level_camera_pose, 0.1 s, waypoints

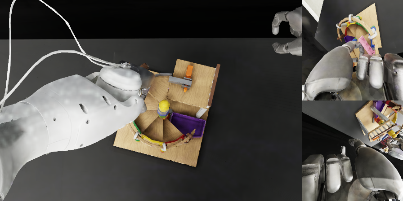R 308 779 317, -26 97 2, -8 0 -100, 24, tips -48 -78 195, -44 -108 195, -26 -77 96, -8 -80 90, 10 -86 79. L -21 813 160, 1 94 -34, -2 34 94, 0, tips -40 92 185, -40 97 186, -25 79 99, -6 81 93, 14 87 84. Camera 1030, 0 98 20, 100 0 0
R577695329474597502492500400024t500500500i500500500m500500500r500500500l500500500 L495703290501594466498534594000t500500500i500500500m500500500r500500500l500500500

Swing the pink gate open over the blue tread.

R577695329474597502492500400026i500501500 L495703290500594466500534594000
